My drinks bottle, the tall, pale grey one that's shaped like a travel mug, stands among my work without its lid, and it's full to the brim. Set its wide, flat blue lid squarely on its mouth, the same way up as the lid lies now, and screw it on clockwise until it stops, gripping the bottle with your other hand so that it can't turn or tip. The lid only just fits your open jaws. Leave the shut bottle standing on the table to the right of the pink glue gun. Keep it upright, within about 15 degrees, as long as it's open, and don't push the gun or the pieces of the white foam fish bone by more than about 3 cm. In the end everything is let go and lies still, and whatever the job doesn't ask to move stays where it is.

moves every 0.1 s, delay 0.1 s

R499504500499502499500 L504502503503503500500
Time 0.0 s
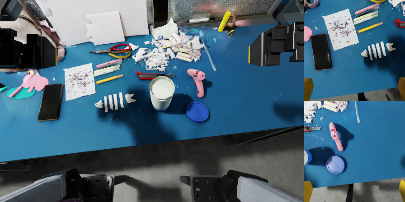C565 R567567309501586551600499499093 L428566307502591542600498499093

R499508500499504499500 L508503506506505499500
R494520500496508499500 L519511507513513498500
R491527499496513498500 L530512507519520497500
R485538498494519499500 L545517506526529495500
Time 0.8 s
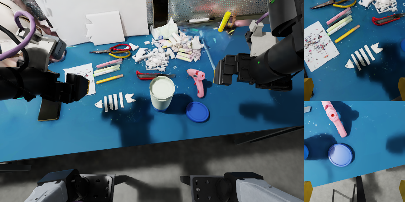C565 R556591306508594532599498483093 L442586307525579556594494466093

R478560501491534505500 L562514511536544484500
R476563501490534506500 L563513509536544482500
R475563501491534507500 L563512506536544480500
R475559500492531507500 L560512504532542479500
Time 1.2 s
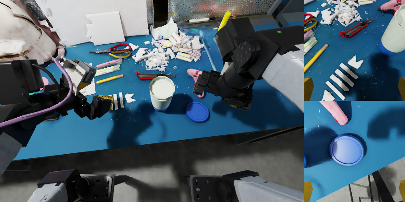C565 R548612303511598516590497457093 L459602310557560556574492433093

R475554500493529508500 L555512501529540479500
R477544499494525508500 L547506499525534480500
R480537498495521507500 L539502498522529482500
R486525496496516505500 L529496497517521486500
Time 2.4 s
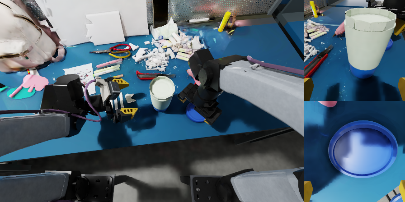C565 R539634303504600503569499428093 L481616313591527532534499406093

R499502493497501500500 L503500495498503498500
R500501494 L501501497
R501500494
R502500495
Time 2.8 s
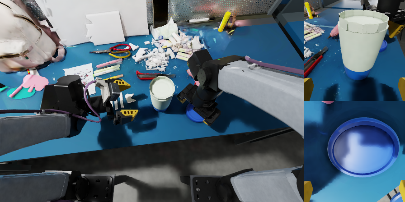C565 R538635303504600502569499427093 L482616312592525529531497405093

R502500495
R502500496
R501500497
hold
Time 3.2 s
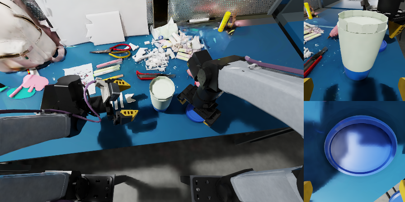C565 R538635302504600500568497427093 L482616312592525529531496405093

hold
hold
hold
R500503500 L504502503503502499500
R501506500501499500500 L509503505505504498500
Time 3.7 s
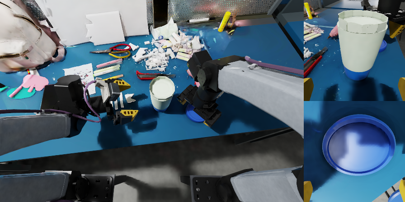C565 R538635302504600500568497427093 L482616312592525529530496405093

R501511499502498500500 L518511508506508496500
R500514502503497501500 L525513511507511495500
R499515507504497501500 L528513513508512494500
R497514512506497501500 L528507518510512493500
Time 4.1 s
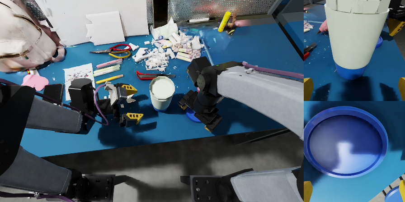C565 R540638297506600496568493427093 L488625311595524520522491403093

R498514514506497501500 L525502518511511492500
R500514514505497501500 L524502516509510493500
R503511516505497501500 L522500512508509494500
R506508517504498501500 L521498510506508494500
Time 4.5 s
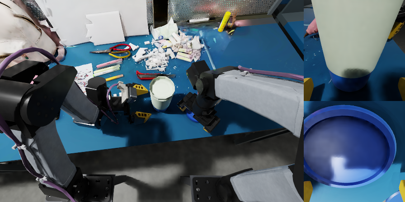C565 R539642298505600496569494428093 L497631315598518509511493401093

R507505518504498500500 L519497508505507495500
R509503519504498500500 L517497507504506495500
R510502521505498500500 L517497507504506496500
R510499524506498500500 L517498507504506496500
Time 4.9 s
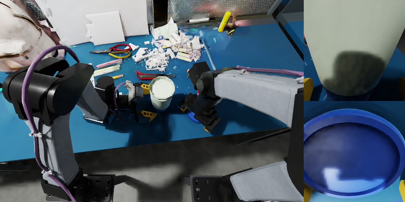C565 R541644298504600495570493429093 L503632316599514502503494400093

R510498525506498500500 L516499507503505497500
R509498526507499499500 L514500506502504497500
R507498523507498499500 L509499506502503498500
R506498522507499498500 L505498506502501498500
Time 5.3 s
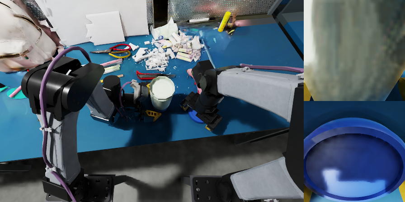C565 R542645300503600494570494429093 L508634316599512496497494400093

R505498521507499498500 L503496506503500498500
R505498521507499498500 L502497506
R505498521507499498500 L502497506
R505498521506499498500 L502497506
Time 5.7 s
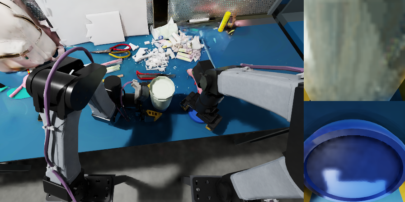C565 R543645300503600495570494429093 L508633317599511496496494400093

R504498518506499498500 L502498505
R503498513505499499500 L501500503
R501498507503499500500
R500498504
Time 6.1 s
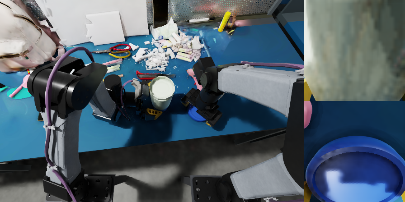C565 R544645304504600499570496429093 L509633318599510496496497400093

R500498501
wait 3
R501498500500502500500 L500500499
R502498501500504500500
R504498502500506500500
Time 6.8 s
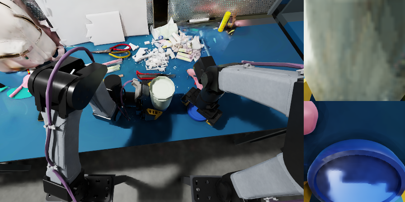C565 R544644305504600500571497429093 L509633318599510496496497400093

R505498503500507500500
R505499503500508500500
R504500502499508500500
R502501500499507500500
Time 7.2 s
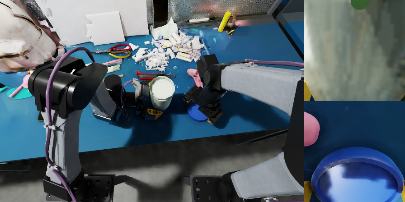C565 R545644307504600501568498427093 L509633318599510496496497400093

R501502499498506500500
R500503497498504500460 L500500499499500501460
R500503497498504500460 L500500499499500501460
R500503497498504500460 L500500499499500501460
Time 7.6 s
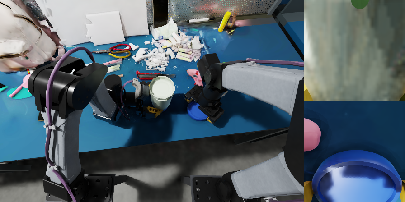C565 R546643308504600502566498425089 L509633318599510496496497400077

R500503497498504500460 L500500499499500501460
R500503497498503500460 L500500499499500501460
R500496494497501500490
R501489491496499499490
